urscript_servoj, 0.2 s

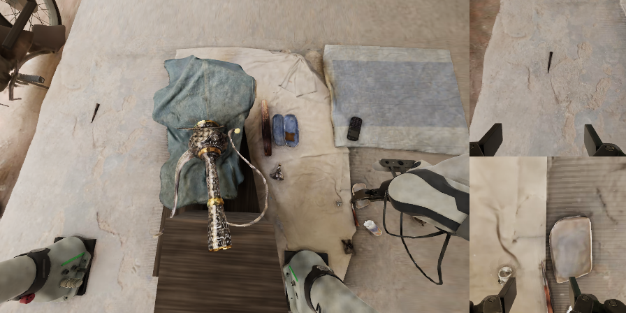R joints -17 1 -17 -155 -11 142 -26, 281 -681 66, -23 2 -97, 1 -100 -3, 60. L joints 4 -63 5 -162 1 126 7, 353 525 390, 47 0 -88, 1 -100 1, 88. Camera 298 -197 685, 20 3 -98, 5 -100 -2
servoj([-0.2945, 0.0111, -0.3009, -2.6966, -0.1838, 2.4767, -0.4517]) # right
rq_move(81) # right
servoj([0.0765, -1.1071, 0.0848, -2.8249, 0.0172, 2.1972, 0.1160]) # left
rq_move(0) # left

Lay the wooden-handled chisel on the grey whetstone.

servoj([-0.3368, -0.0950, -0.3335, -2.8024, -0.3326, 2.5089, -0.4585]) # right
